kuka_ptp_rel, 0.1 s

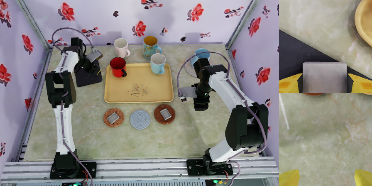R joints 8 90 70 -68 1 -81, 281 -269 119, 4 -1 -100, 100 -2 4, 65. L joints 2 145 125 -50 21 46, 563 261 21, 31 -35 -88, -74 -67 1, 50. Camera -158 16 955, 51 -1 -86, -2 -100 0

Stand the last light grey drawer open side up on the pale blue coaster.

R: GRIP(65.2)
L: PTP_REL {A1 0.31, A2 -1.26, A3 0.70, A4 -1.94, A5 0.10, A6 0.31}
L: GRIP(46.6)
